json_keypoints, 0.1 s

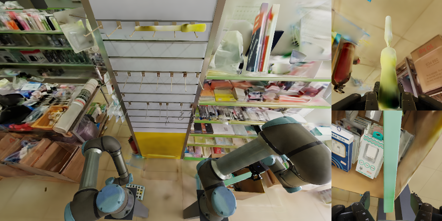R 221 -620 1027, -14 45 -88, -95 -30 0, 70. L 243 565 632, 61 43 -67, -49 86 11, 31. Camera -85 6 2110, 67 1 -74, 3 -100 0
{"right": {"points": [238.1, -674.2, 1133.1, 263.7, -606.8, 1027.2, 178.0, -634.1, 1027.2]}, "left": {"points": [169.7, 513.6, 711.5, 230.3, 587.3, 634.3, 255.4, 543.2, 628.9]}}

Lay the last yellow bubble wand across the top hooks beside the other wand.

{"right": {"points": [238.0, -674.4, 1133.0, 263.9, -606.9, 1027.1, 177.9, -634.3, 1027.1]}, "left": {"points": [198.4, 524.7, 781.7, 267.0, 591.0, 708.2, 276.5, 573.8, 704.3]}}
